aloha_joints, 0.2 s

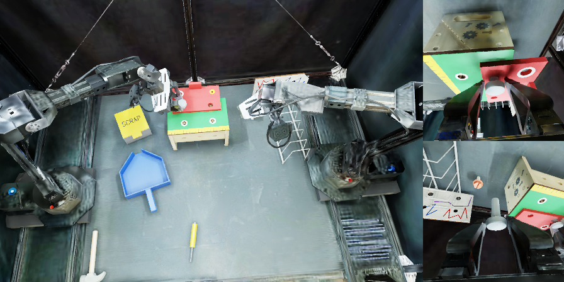R joints -20 -15 25 -20 67 -121, 177 -181 217, 37 11 -92, -31 95 -1, 31. L joints 37 11 5 -16 54 -136, 243 52 158, 1 -40 -92, 100 -1 1, 32. Camera -287 -20 983, 42 -2 -91, -9 -100 -2
[0.653, 0.197, 0.094, -0.282, 0.946, -2.370, 0.53, -0.344, -0.266, 0.428, -0.344, 1.176, -2.118, 0.52]

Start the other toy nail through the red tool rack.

[0.653, 0.197, 0.094, -0.282, 0.946, -2.370, 0.00, -0.382, -0.182, 0.309, -0.310, 1.151, -2.273, 0.00]
